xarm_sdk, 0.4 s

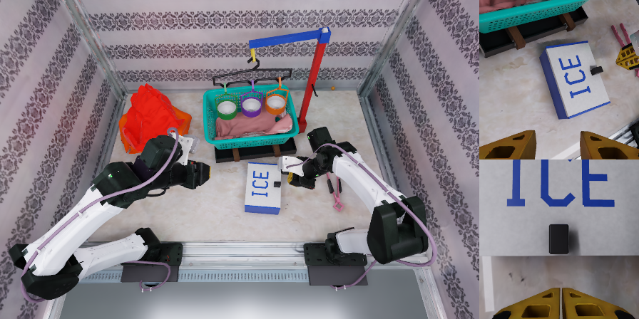R 226 -165 121, 8 49 -87, 99 -10 3, 0. L 175 110 296, 48 -54 -69, -38 -84 39, 26. Camera -164 -4 945, 50 2 -87, 0 -100 -2
right.set_servo_cartesian([226.0, -165.0, 120.6, 178.0, -29.9, 85.3])
right.set_gripper_position(0)
left.set_servo_cartesian([174.9, 110.0, 295.8, 150.3, -37.4, -5.5])
left.set_gripper_position(235)

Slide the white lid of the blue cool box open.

right.set_servo_cartesian([221.4, -165.6, 118.7, 179.6, -29.5, 84.8])
left.set_servo_cartesian([175.7, 107.4, 303.9, 147.6, -39.0, -4.2])
left.set_gripper_position(234)
